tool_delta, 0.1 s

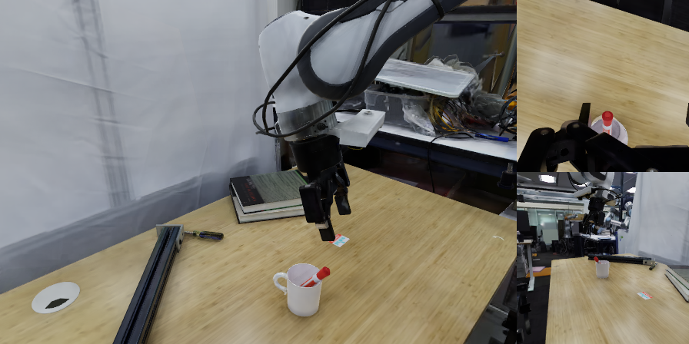R 134 341 505, 30 94 -19, -48 -2 -88, 88. Camera 573, 0 42 91, 100 1 0

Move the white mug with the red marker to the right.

R459488519502499500500
